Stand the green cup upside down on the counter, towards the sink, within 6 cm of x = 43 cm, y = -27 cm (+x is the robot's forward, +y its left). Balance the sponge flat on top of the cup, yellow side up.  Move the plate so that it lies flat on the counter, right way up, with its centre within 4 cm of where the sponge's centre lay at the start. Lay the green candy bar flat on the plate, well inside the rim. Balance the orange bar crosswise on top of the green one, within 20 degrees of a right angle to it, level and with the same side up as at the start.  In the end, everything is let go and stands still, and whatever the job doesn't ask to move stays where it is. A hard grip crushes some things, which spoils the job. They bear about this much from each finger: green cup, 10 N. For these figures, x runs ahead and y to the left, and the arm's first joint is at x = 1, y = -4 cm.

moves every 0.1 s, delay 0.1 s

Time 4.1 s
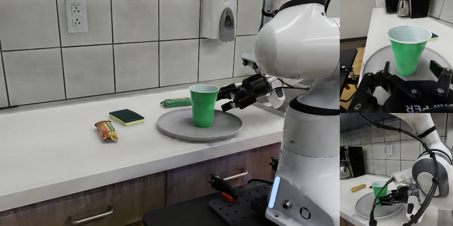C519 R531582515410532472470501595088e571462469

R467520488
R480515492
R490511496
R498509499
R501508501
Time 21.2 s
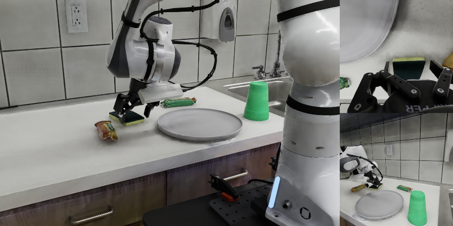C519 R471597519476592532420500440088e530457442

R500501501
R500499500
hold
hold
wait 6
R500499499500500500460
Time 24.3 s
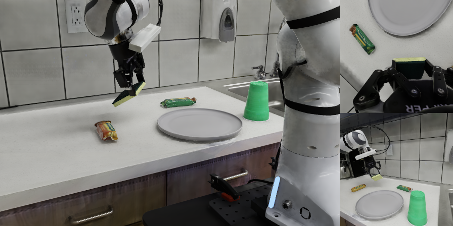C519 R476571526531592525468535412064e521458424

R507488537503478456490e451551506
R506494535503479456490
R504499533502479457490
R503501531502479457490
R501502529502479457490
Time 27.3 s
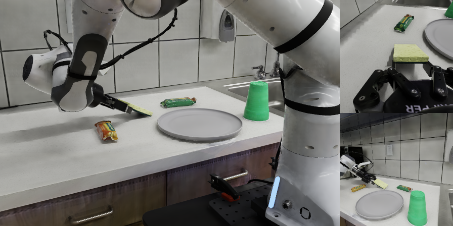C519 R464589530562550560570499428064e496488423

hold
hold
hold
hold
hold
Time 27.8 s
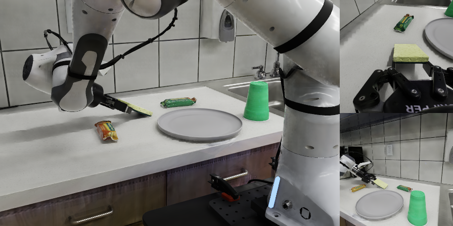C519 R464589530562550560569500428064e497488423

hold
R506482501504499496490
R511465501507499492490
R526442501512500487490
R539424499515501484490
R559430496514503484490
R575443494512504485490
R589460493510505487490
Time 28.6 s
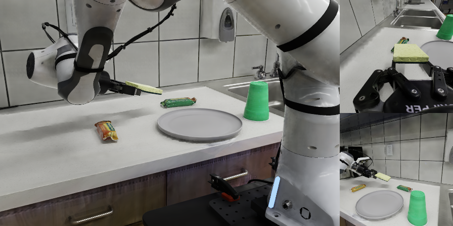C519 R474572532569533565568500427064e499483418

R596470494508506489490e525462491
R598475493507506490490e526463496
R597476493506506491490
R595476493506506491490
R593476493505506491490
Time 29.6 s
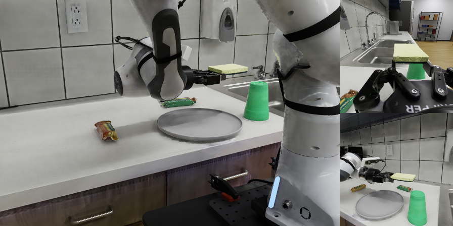C519 R543560531584504554555497416064e509469418

R566499499
R553504500
R540508500
R522509501
R510509503
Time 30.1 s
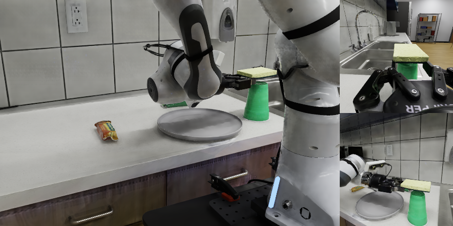C519 R564564530584503554554497416064e511466422

R503508505
R501509506
R501504506502499498490
R501499507502499498490
R500495508502499498490
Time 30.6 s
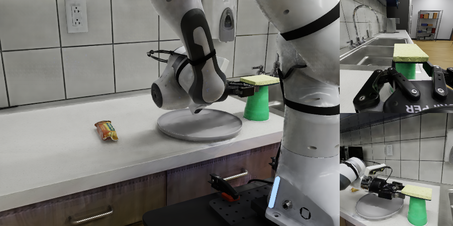C519 R565569529584505554554497416064e510468423

R499494508
R499494508
R499494507
R500494507
R501495505
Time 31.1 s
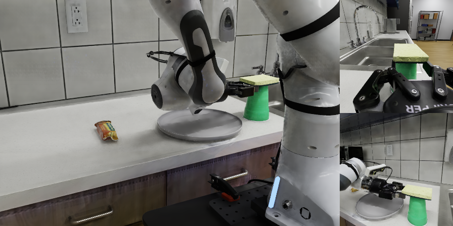C519 R565569529584505555555497416064e509469423

R501495504
R501496502
R501496501
R501497500
R500498500
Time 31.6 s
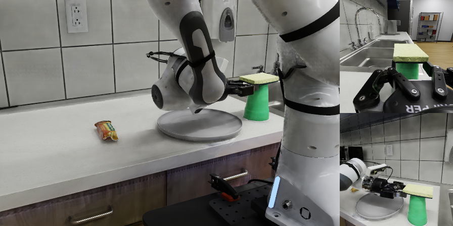C519 R565568531583503555555497417064e508470424

hold
hold
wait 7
R500499499500500500525
R500499499501500500525
R500499499501500500525
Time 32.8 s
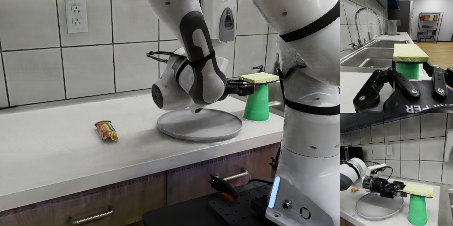C519 R565568531583503555555497417067e508469423

R500499499501500500518
R489493491498501503509
R479487484497501505500
R464486484492502513500
R456488485487504520500
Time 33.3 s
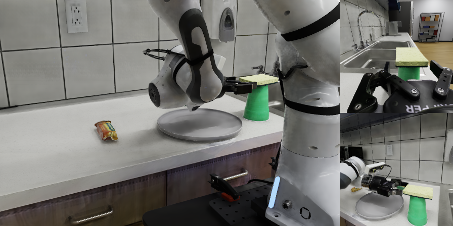C519 R561565530583503556556499417089e511467422

R455497497483506527500
R456504510481508532500
R457509520480509535500
R456512527480508537500e546477534
R455515532481507537500e534486534
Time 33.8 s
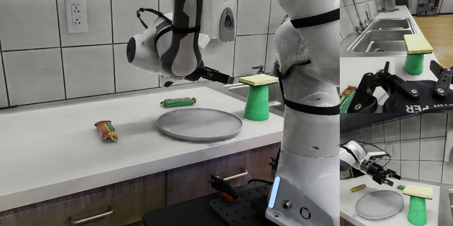C519 R544564532579537548551503414089e526454424

R453517534481506537500
R453520536482505536500
R453521539483504535500
R455525543484503534500
R456528547485502533500
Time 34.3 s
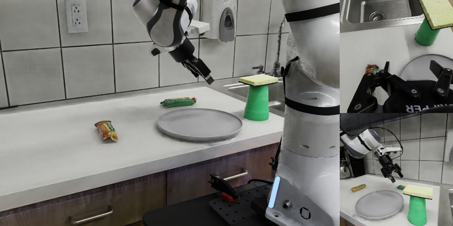C519 R530569544556579527539504408089e535452436

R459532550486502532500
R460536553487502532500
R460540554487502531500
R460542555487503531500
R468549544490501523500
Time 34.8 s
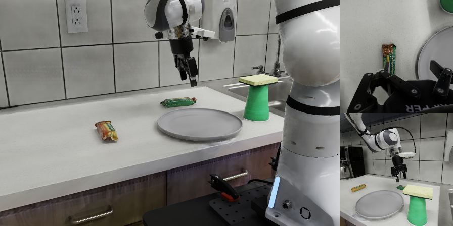C519 R517578558517598508531502405089e536458451

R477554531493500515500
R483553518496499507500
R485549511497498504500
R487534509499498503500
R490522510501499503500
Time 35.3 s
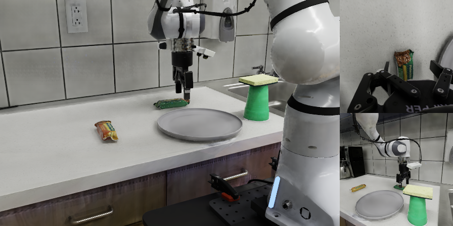C519 R512592565503600499530498404089e534468464

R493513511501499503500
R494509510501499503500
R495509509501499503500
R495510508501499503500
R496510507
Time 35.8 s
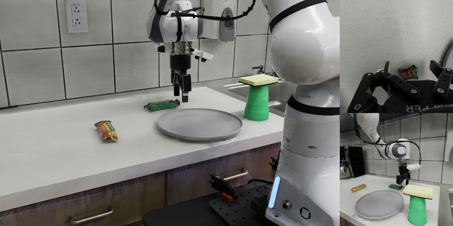C519 R510594566502600500530499405089e533471465

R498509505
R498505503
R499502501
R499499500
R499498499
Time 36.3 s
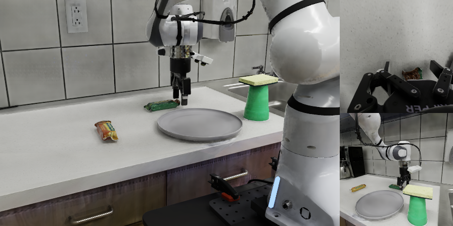C519 R510597568501600500531500405089e533473467

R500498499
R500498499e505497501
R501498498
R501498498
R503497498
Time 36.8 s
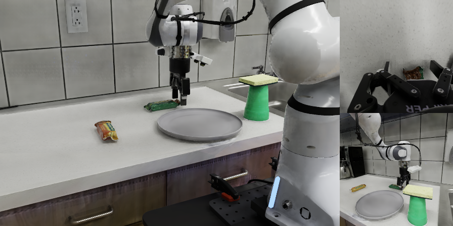C519 R509598568500600500531500405089e533473468

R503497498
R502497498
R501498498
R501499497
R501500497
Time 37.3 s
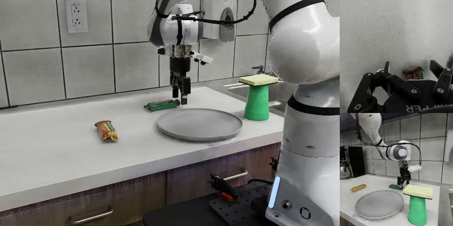C519 R509597569500600501531501405089e534472468

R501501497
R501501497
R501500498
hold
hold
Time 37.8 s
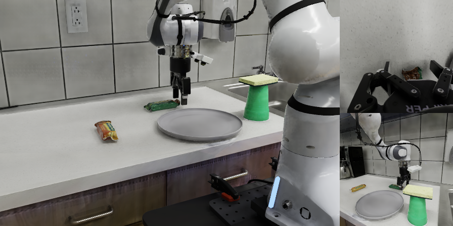C519 R510597568501600500531500405089e534472467

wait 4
R489496492500495500500
R477491484500489500500
R466494478500487500500
R461498474500486500500
R465503476500488500500
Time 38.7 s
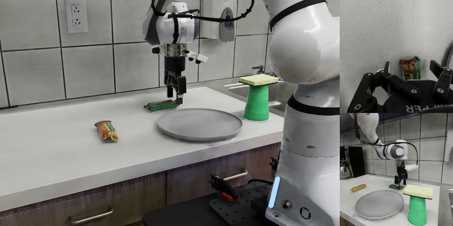C519 R503595564500600500537500407089e533470466

R472507481500490500500
R485506489500493500500
R495504496501495500500
R501502501501497500500
R502501502
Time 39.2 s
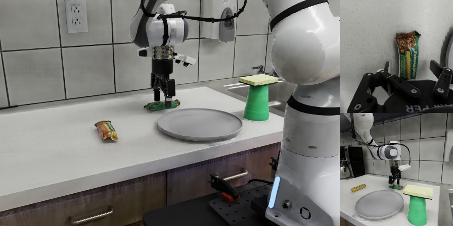C519 R494597558500600499545499410089e531470463

R502501502
R502501502
R502501502
R502500502
R501500501
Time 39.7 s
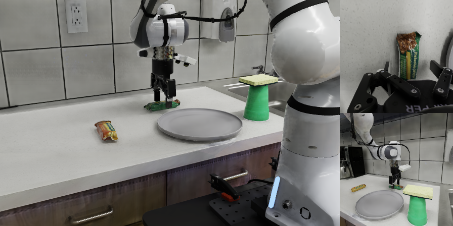C519 R494597558500600500546500411089e531470463

hold
hold
hold
R498501499
hold
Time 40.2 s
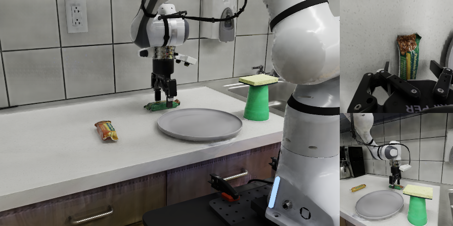C519 R495597558501600500547500412089e531470463

hold
hold
hold
hold
R500501501500500500460
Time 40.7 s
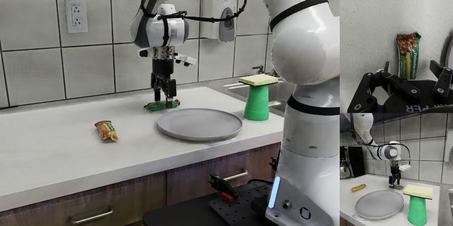C519 R494597558500600500546500411089e531470463

R500501501500500500460
R500501501500500500460
R500501501500500500460
R500501501500500500460
R500501501500500500460
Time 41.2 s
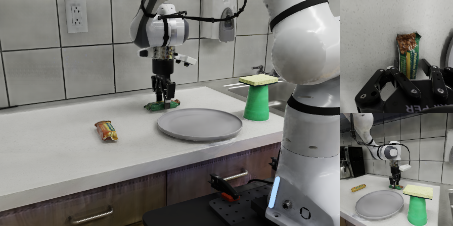C519 R494597558500600500546500411052e531470463

R500501501500500500460
R500501501500500500463
R500483500500500500468
R500465500500500500469
R512458479500510500469
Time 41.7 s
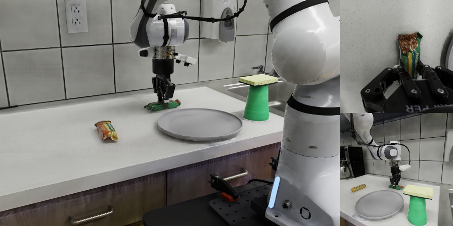C519 R494596558500600501546501411032e531468461

R524455455499521500490
R538467428498531499490
R546478411497537500490
R549487403498540500490
R551491401499541500490
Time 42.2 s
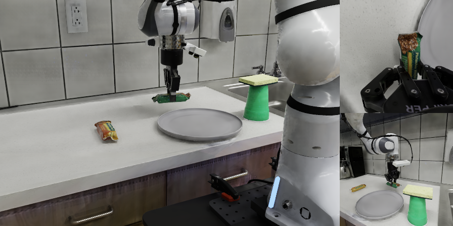C519 R504586545501600500517500402032e538457451

R546496408500538500490
R539500415500534501490
R525508438501523502490
R513514460501514502490
R505517479501507502490
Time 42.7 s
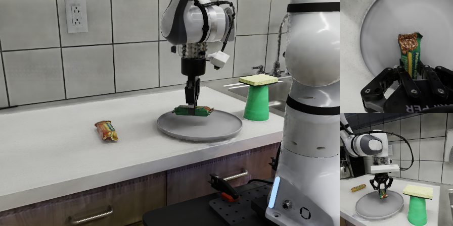C519 R519589517501600499476500403032e552446437

R500520491501504501490
R497514497
R496509499
R496504500
R495501500
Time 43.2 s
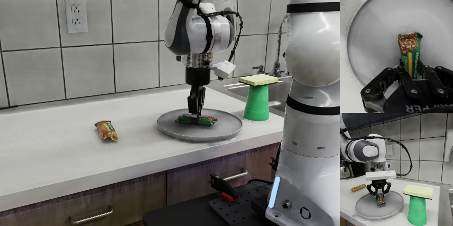C519 R521595513500600500471500404032e551446438

R494499500
R494499500
R495499500
R497499500
hold
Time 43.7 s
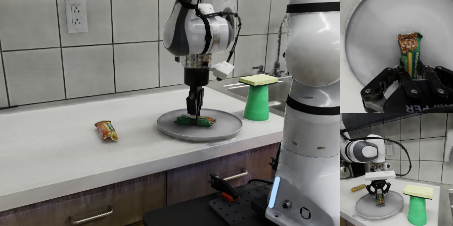C519 R520595513500600500471500404032e550447438

hold
hold
hold
hold
hold
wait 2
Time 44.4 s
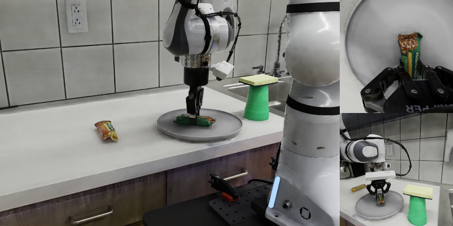C519 R520595513500600500471500404032e550447438

hold
R500500500499501500540
R500500500499501500540
R500500500499501500540
R500500499499501499540
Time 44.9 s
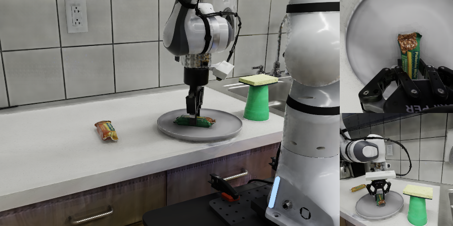C519 R520595514500600500471500404045e551447438

R499484498499501499539
R498467498499501499529
R475463491500510500520
R452464482500519501511
R432476473500527501500
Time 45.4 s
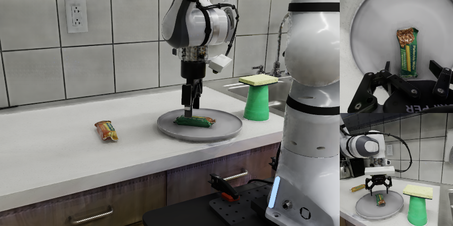C519 R516588514500600500465500406088e553445436

R421488469500531499500
R418498470500533498500
R418503473500534497500
R418506476499535497500
R418507478499535497500
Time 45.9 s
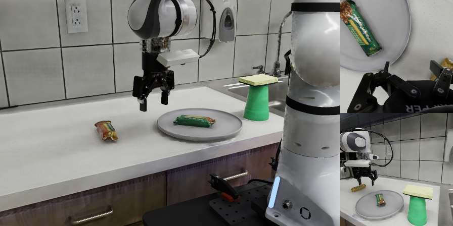C519 R486582502498600500431499427089e548446431

R420510481499534497500
R422513482500533497500
R445525489500524497500
R466537496500515497500
R486541502500508498500
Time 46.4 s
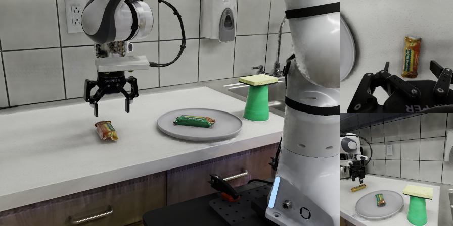C519 R458585493498600499409498459089e533452431

R495539506501505498500
R497526507502503499500
R496514506e492508507
R496506505e497503506
R497501505
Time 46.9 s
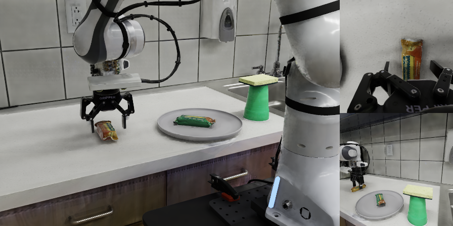C519 R456596492501600498407500464089e524457432

R499500506
R500501505
R500501504
R501501502
R501502501
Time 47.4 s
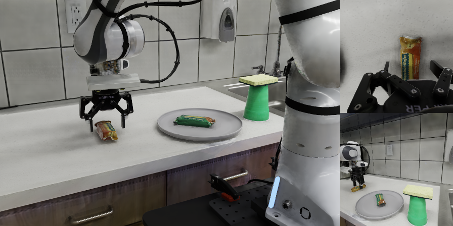C519 R455596494500600499407500464089e524457433

R501502501
R501502500
hold
hold
hold
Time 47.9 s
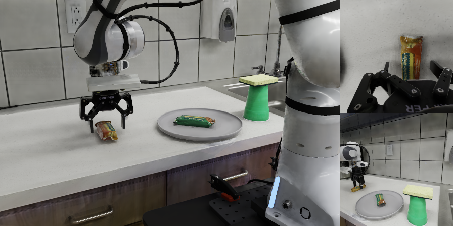C519 R455597494501600500407500464089e524458433

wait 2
R501499500500500500460
R501499500500500500460
R501499500500500500460
R501499500500500500460
R501499500500500500460
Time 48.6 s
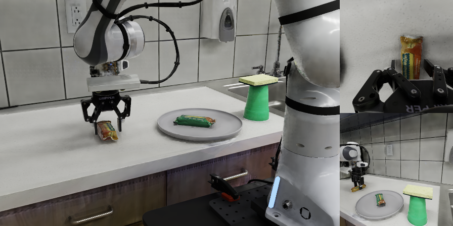C519 R455597494501600500407500464061e524458433

R501499500500500500460
R500499500500500500460
R500499500500500500463
R500486496500500500469
R500472492500500500469
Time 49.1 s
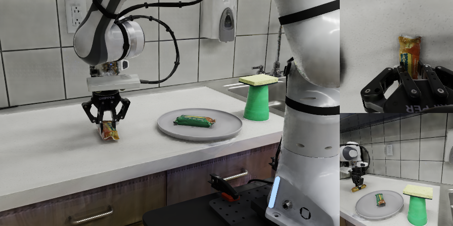C519 R455596494501600500407501464032e524457433

R499471471499500500469
R500474448499500500470
R502490442498500500472
R504504445498500499473
R505514466499500500473
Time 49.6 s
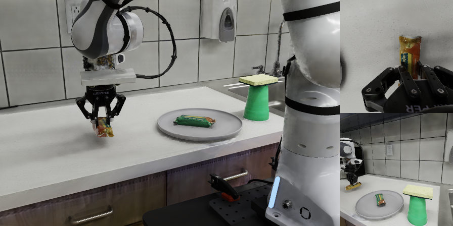C519 R453591483500600500407500464028e529454429

R504520484
R503515494
R500510498
R498505498
R497502498
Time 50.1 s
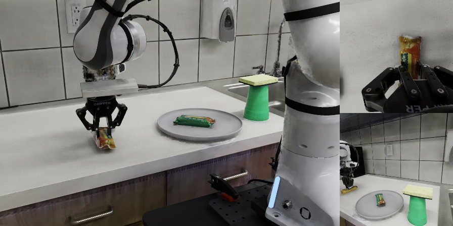C519 R455596477501600501407501464028e528453427

R497501497
R497501497
R497501497
R497501498
R498501499
R499501499
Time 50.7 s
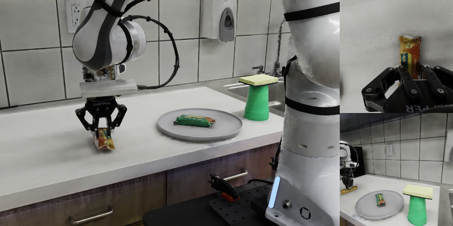C519 R455596477500600500406500465028e528454427

R499501500
hold
hold
R500500502
R500500502
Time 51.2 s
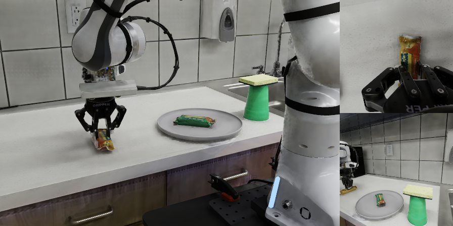C519 R454596476500600500407500464028e528454427

R500500502
R500500502
R500499502
R500499502500500499540
R500500501500500499540
R500500500500500499540
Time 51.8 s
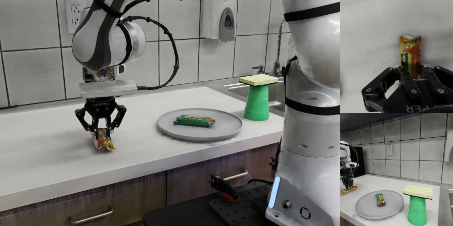C519 R454596477500600500407500464032e528454427

R501500499500500499540
R502483499500500499540
R502466499500500499534
R527460503499495499525
R552459506499491499515
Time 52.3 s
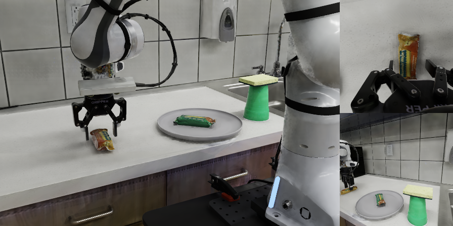C519 R453593478500600500407500463078e530453427

R578470508499487500506
R595482507499484500500
R602490504499482501500
R601493503499481502500
R597494502499481503500
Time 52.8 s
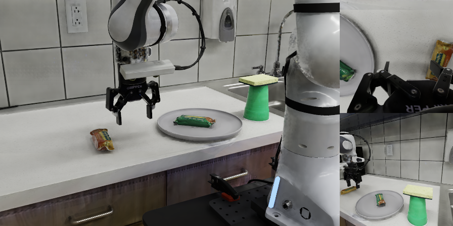C519 R480586485503600500414502448088e547445427

R594494502500481503500
R591494503500481504500
R589494503500481505500
R588494503500480505500
R586494503501480505500
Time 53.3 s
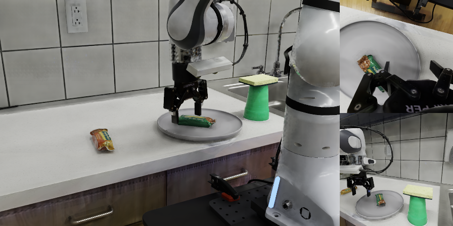C519 R516587491505600498429502430088e569442426

R584495503501481505500
R583495503501481505500
R575501502501482504500
R568507501501483504500e526504480
R543519498501488503500
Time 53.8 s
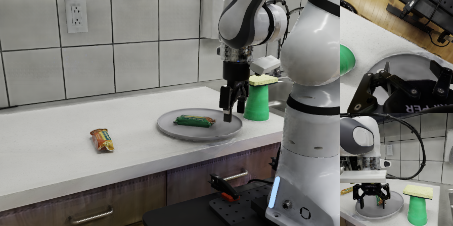C519 R550587495502600499446500416088e586443421

R521530498502492502500
R505535497502495500500
R500537497501497499500
R499527498501498498500
R501517500501498498500
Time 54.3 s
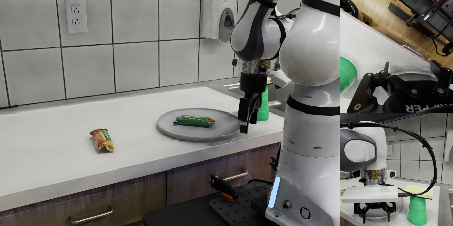C519 R558596495498600499452498412088e583442425

R501508501
R499502501
R498500502
R496499501
R496499500
